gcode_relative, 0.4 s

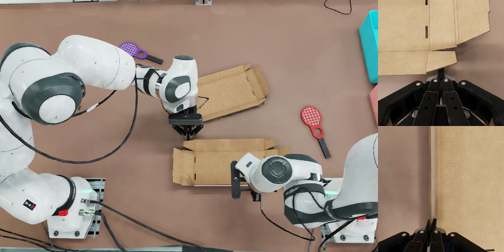R 37 -171 50, 0 0 -100, 100 -1 0, 4. L 227 70 20, -59 -1 -81, 2 100 -3, 0. Camera -65 22 1036, 33 4 -94, 1 -100 -4

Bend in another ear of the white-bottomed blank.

T1 G91 G1 X-0.6 Y0.3 Z0.1 A0.0 B0.0 C0.0 S0.0
T2 G91 G1 X-13.2 Y-22.2 Z22.0 A0.0 B0.0 C0.3 S0.0
